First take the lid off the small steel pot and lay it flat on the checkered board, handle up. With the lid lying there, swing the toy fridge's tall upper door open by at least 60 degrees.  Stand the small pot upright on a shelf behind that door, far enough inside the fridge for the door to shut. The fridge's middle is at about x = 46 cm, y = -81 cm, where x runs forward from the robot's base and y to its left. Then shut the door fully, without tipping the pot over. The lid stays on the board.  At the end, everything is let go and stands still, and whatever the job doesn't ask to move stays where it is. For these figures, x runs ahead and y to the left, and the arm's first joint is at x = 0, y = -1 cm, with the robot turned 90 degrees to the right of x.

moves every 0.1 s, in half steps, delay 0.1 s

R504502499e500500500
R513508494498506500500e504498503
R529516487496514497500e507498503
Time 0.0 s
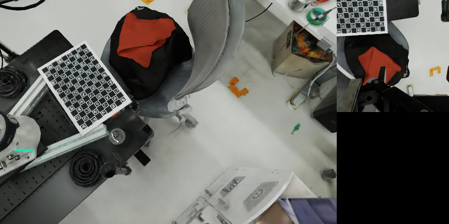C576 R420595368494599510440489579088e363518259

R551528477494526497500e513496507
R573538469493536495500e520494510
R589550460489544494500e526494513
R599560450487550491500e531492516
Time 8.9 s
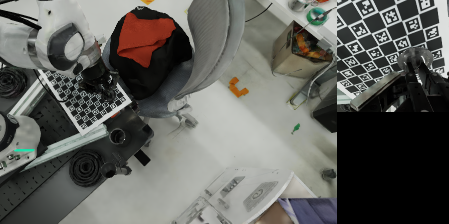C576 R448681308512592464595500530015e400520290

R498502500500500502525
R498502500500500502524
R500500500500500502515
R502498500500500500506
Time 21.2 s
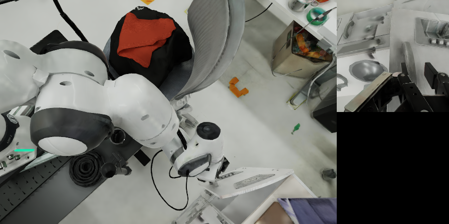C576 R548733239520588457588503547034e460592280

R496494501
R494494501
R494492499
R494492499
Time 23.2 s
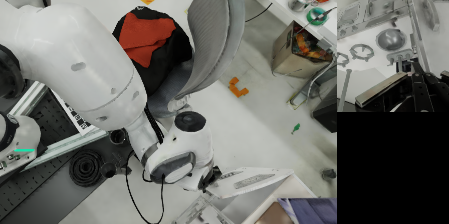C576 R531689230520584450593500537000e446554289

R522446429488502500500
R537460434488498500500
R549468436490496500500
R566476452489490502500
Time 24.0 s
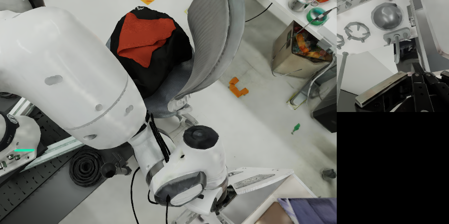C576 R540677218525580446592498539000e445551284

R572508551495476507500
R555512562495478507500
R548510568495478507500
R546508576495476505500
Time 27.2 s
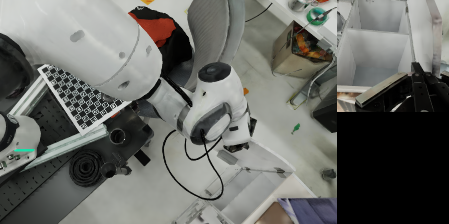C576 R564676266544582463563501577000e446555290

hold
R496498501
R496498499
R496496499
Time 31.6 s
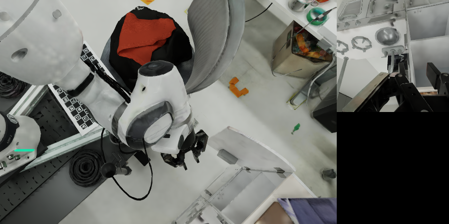C576 R517668253526582449587503549039e424533294

R428464537499522496519
R444470534499518496509
R442472538499516494515
R437476539499518494515
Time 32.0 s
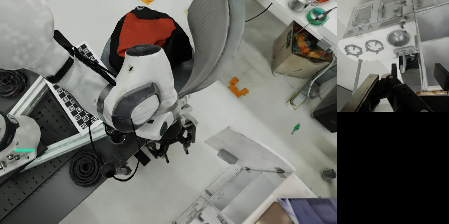C576 R507665258522581445591503541058e416527293

R429476541499518494515
R449480533501514494507
R446484534501512494506
R442488536499512494506
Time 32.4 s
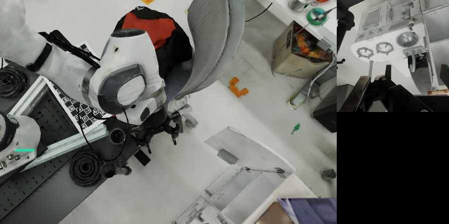C576 R496664263518580442594503534074e410524290

R433492542497512493505
R450492535499510496500
R448494539499510494505
R445494540497510493505
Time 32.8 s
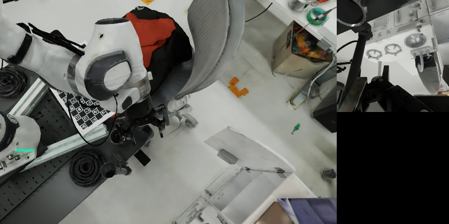C576 R485664268516578440596503529080e405521287

R436496545497512493500
R452496539497508493500
R449502533495508493500
R442508525495508493500
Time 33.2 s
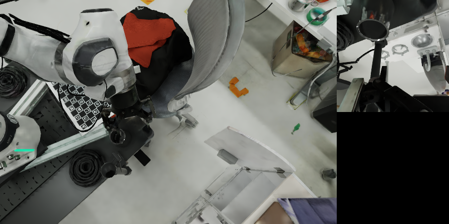C576 R475665274514576437597503525085e402520286

R439512523493508495500
R453510519495506495500
R467516512495506495500
R479520504495506493500
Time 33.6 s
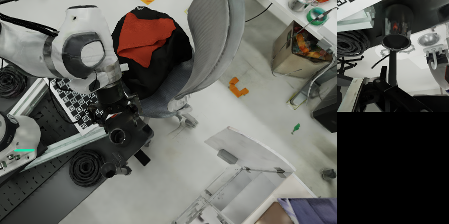C576 R465668276514574434597503524085e400520286

R484522499495504493500
R490524498495504495500
R498524502495502495500
R504522503497502493500
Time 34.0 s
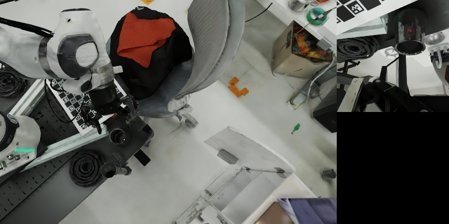C576 R459670275513572432598503522085e400520288

R507522505497500493500
R507522507497500493500
R507524507
R509522508
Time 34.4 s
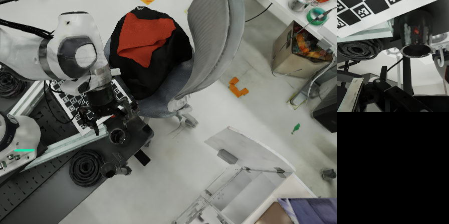C576 R457672274513571430598503521085e401521291

R513518509e503516545
R517514509e503514539
R518510510
R519510508
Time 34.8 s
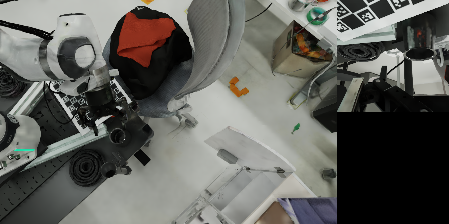C576 R456673274514570430597503523085e401522294

R519508508
R517506505
R515504505
R509502504
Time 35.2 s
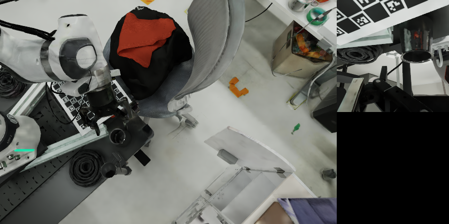C576 R457674275515570430598501522085e401522296

R506500503
hold
hold
hold
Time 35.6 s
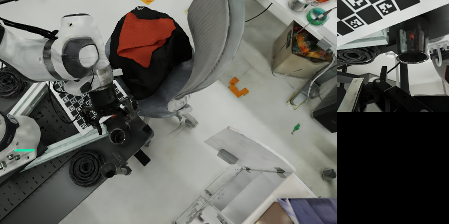C576 R459675275515570430598501522085e402523298

hold
R498504498
R499510494500496502500
R500516492
R498518487500492502500
R501520486500492500500
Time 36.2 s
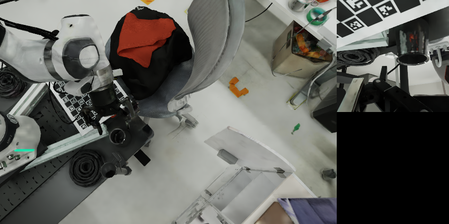C576 R459676275515570430598501522085e402524299

R501516486500492500500e499512528
R500516488500494500500e497514534
R500518490498494500500
R498520491498494502500
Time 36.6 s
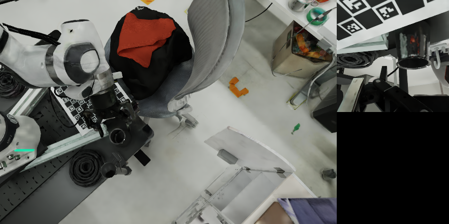C576 R459678274517571431597500524085e402525303

R498520489
R498520489
R500520492e494524550
R502520492e491528555
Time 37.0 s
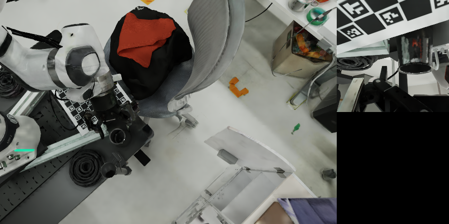C576 R459680273518570431597501526085e402528307

R502518492
R500512492
R499508494
R501504496
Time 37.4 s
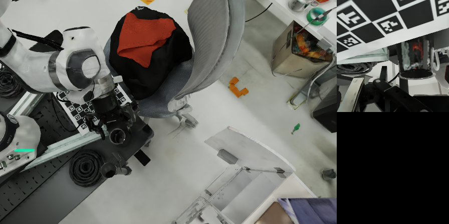C576 R459683273518570431597500525085e401530313

hold
hold
hold
hold
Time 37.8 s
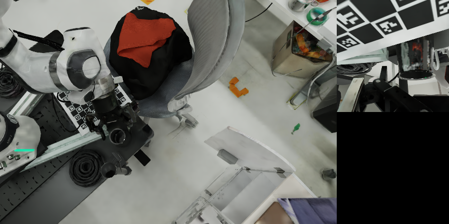C576 R459683272518570431597500525085e401531314

R498500498500498502460
R498500498500498502460
R498500498500498500460
R496500499500500500460
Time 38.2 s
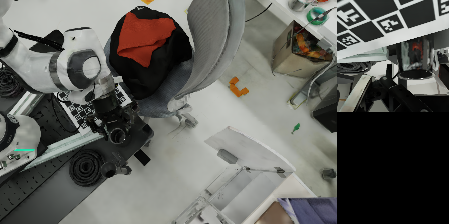C576 R459683272518570431596501526066e401531314

R496500499500500500460
R496500499500500500460
R496500499500500500460
R496500499500500500460
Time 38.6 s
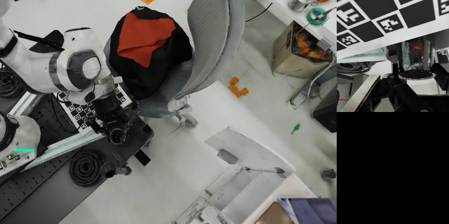C576 R460683272518570431596501526056e401531314

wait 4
R508480500
R517458497
R543446490
R562438486e495464442
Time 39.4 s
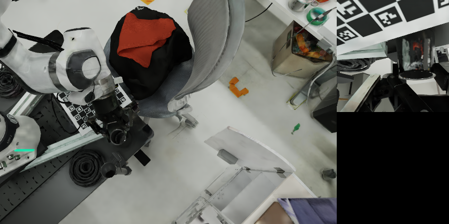C576 R461681271519569430596501526056e401530313

R570442485e500472447
R581450479
R585458474
R592464467
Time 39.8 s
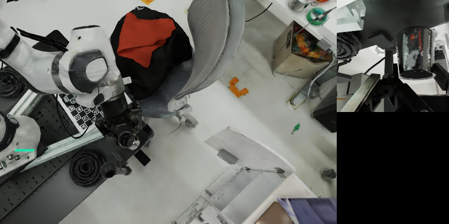C576 R470674268519570431596500527056e401527308

R573474469
R577482462498498502490
R580492455
R592498449498494500490
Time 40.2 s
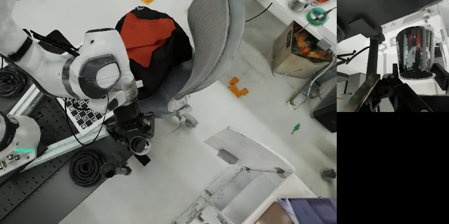C576 R479671264518571432596501527056e404528307

R580500457
R582504455496494499490
R586506456496494499490
R595506451496494499490
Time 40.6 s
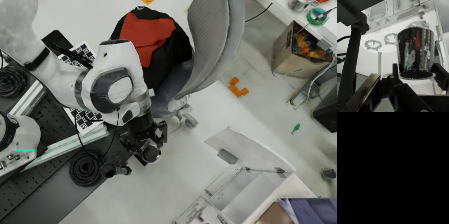C576 R489671257520571433596500528056e410531308

R581506459496494501490
R582508455496494501490
R586510456498494502490
R593512451
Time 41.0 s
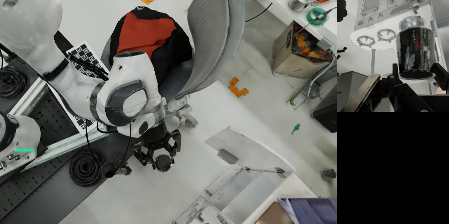C576 R499671250521571432595501531056e417536309

R579512458
R583518461498494500490
R588526464498492500490
R597532464498490500490
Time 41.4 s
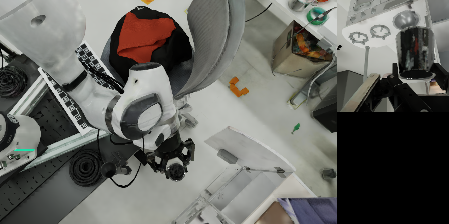C576 R509672244523571433594501533056e424540309

R581530471498492500490
R583536471498492500490
R587542474498490500490
R597548474500488500490
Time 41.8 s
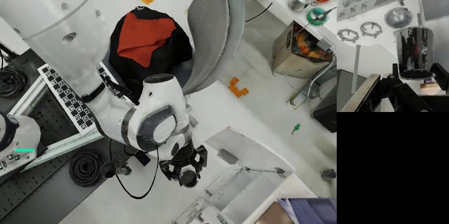C576 R519676239526570434593501537056e432547308

R582544477500490502490
R585546474500488502490
R591548475500488500490
R599550474500486500490
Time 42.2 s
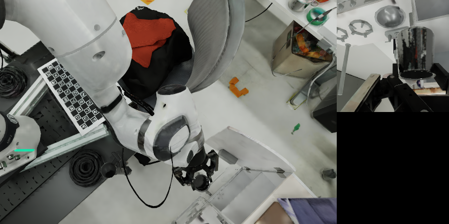C576 R529681236529570435591501542056e439555306

R584544478500490500490
R584548476500490500490
R589552475500488500490
R595558472502486498490
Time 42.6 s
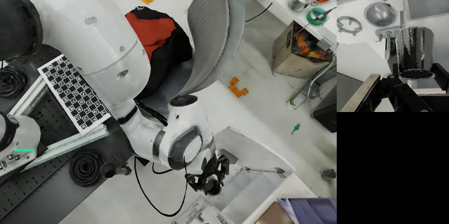C576 R540686233533570436588502547056e446562302

R580550475502488498490
R579556471502488498490
R581560469500488498490
R588564468500486498490
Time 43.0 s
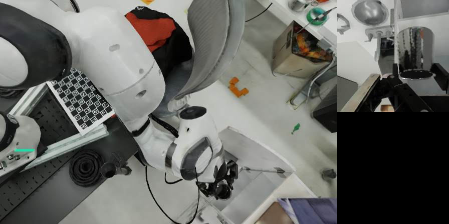C576 R549693229537570439585502553056e452571297

R576556474502490498490
R579560473502490498490
R581560469502488498490
R588564466502486498490
